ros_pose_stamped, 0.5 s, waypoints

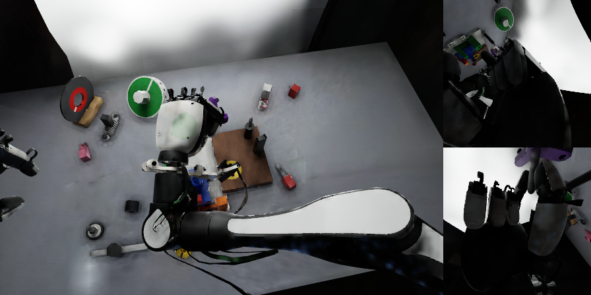R 528 7 132, 67 0 -75, -74 13 -66, 10, tips 44 91 66, 45 55 71, 27 74 4, 40 74 -9, 51 73 -27. L 416 313 195, -17 -66 -73, 84 -48 23, 35, tips 35 -103 70, 35 -43 72, 12 -75 5, 24 -77 -10, 38 -77 -26. Camera 224 18 640, 42 -7 -90, -16 -99 0
right_pose: {position: {x: 0.5277, y: 0.0067, z: 0.1317}, orientation: {x: -0.615, y: 0.703, z: -0.234, w: 0.269}}
right_gripper: {position: 0.0101}
right_thumb: {thumb_x: 0.0437, thumb_y: 0.0911, thumb_z: 0.0661}
right_index: {index_x: 0.0451, index_y: 0.0549, index_z: 0.0706}
right_middle: {middle_x: 0.0268, middle_y: 0.0743, middle_z: 0.0045}
right_ring: {ring_x: 0.0402, ring_y: 0.0743, ring_z: -0.0090}
right_little: {little_x: 0.0514, little_y: 0.0729, little_z: -0.0270}
left_pose: {position: {x: 0.4156, y: 0.3126, z: 0.1954}, orientation: {x: 0.824, y: 0.431, z: -0.247, w: 0.272}}
left_gripper: {position: 0.0346}
left_thumb: {thumb_x: 0.0351, thumb_y: -0.1033, thumb_z: 0.0702}
left_index: {index_x: 0.0351, index_y: -0.0427, index_z: 0.0716}
left_middle: {middle_x: 0.0123, middle_y: -0.0746, middle_z: 0.0049}
left_ring: {ring_x: 0.0242, ring_y: -0.0765, ring_z: -0.0096}
left_little: {little_x: 0.0380, little_y: -0.0775, little_z: -0.0259}

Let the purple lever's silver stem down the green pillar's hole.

right_pose: {position: {x: 0.4872, y: 0.0404, z: 0.1579}, orientation: {x: -0.694, y: 0.561, z: -0.410, w: 0.189}}
right_gripper: {position: 0.0000}
right_thumb: {thumb_x: 0.0437, thumb_y: 0.0912, thumb_z: 0.0662}
left_pose: {position: {x: 0.4233, y: 0.2714, z: 0.2665}, orientation: {x: 0.669, y: 0.544, z: -0.288, w: 0.416}}
left_gripper: {position: 0.0401}
left_thumb: {thumb_x: 0.0352, thumb_y: -0.1031, thumb_z: 0.0701}
left_index: {index_x: 0.0351, index_y: -0.0433, index_z: 0.0714}
